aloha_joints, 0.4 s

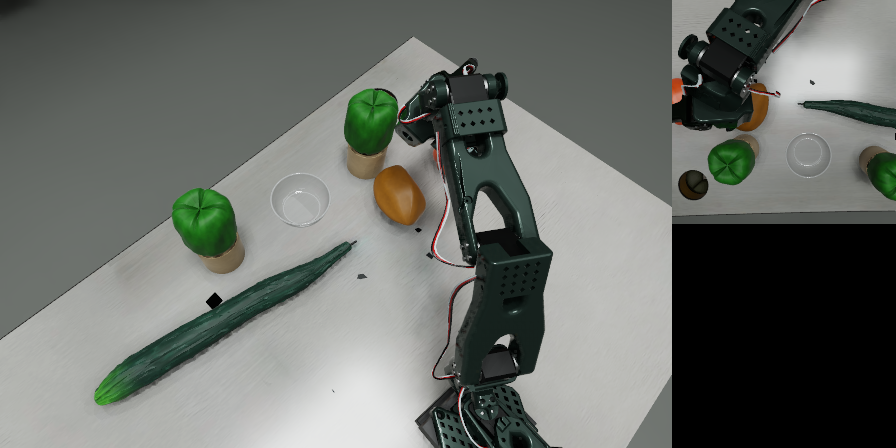R joints 29 31 -48 77 -50, 278 -162 147, 45 -25 -86, -7 95 -31, 97. Camera 74 139 553, 34 -30 -89, -64 -77 2
[0.513, 0.536, -0.843, 1.338, -0.865, 0.84]

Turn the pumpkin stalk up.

[0.621, 0.542, -0.560, 1.057, -1.052, 0.85]
